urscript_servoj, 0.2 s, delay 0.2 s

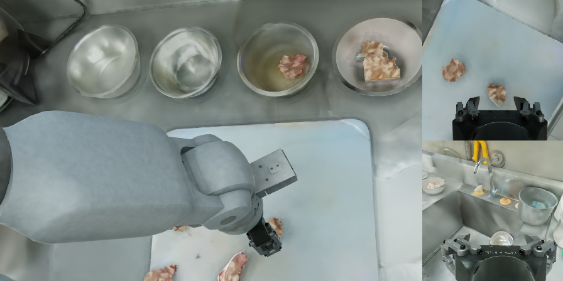R joints -130 35 109 91 39 -22 -75, 309 -591 240, 72 38 -57, 48 -88 2, 102. L joints 106 70 -42 -132 -117 26 0, 280 190 73, 1 -1 -100, -87 -49 0, 66. Camera 153 11 873, 31 33 -89, 10 -95 -31
servoj([-2.2639, 0.6084, 1.8994, 1.5890, 0.6848, -0.3886, -1.3033]) # right
rq_move(0) # right
servoj([1.8436, 1.2204, -0.7254, -2.2951, -2.0457, 0.4618, -0.0005]) # left
rq_move(89) # left

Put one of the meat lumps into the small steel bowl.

servoj([2.0103, 1.2523, -0.7087, -2.2541, -2.0398, 0.3702, -0.0847]) # left
rq_move(188) # left
